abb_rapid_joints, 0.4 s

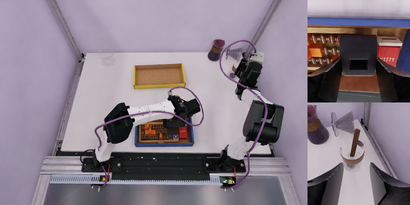R joints -15 94 55 28 7 1, 478 -453 182, 91 -36 -20, -37 -93 0, 44. L joints -66 118 98 -65 -20 -68, 190 -50 74, 36 5 -93, 4 -100 -4, 56. Camera -179 25 966, 49 2 -87, 1 -100 -2
T_ROB_R: MoveAbsJ [-14.9,93.6,54.6,27.6,7.2,1.2], vmax, fine, tool0;
T_ROB_R: g_MoveTo 44.5;
T_ROB_L: MoveAbsJ [-66.5,117.7,98.2,-65.2,-20.3,-67.8], vmax, fine, tool0;
T_ROB_L: g_MoveTo 55.8;

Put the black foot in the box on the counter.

T_ROB_R: g_MoveTo 44.3;
T_ROB_L: MoveAbsJ [-66.4,118.5,92.6,-57.9,-20.3,-67.8], vmax, fine, tool0;
T_ROB_L: g_MoveTo 26.1;
